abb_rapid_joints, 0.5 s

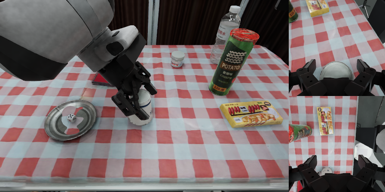R joints -1 -39 1 -154 -1 112 44, 321 -253 303, -5 -2 -100, -100 -2 5, 85. L joints -1 19 -26 -142 -68 146 98, 366 -47 62, -18 -61 -77, -96 28 0, 85. Camera 90 -23 377, 69 -2 -72, -2 -100 2
T_ROB_R: MoveAbsJ [-0.7,-39.5,0.6,-154.3,-0.6,111.9,43.9], vmax, fine, tool0;
T_ROB_R: g_MoveTo 84.9;
T_ROB_L: MoveAbsJ [-1.2,18.9,-26.2,-141.6,-68.0,146.1,98.0], vmax, fine, tool0;
T_ROB_L: g_MoveTo 84.8;

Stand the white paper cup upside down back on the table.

T_ROB_L: MoveAbsJ [2.2,5.3,-23.2,-144.9,-59.5,134.7,89.9], vmax, fine, tool0;
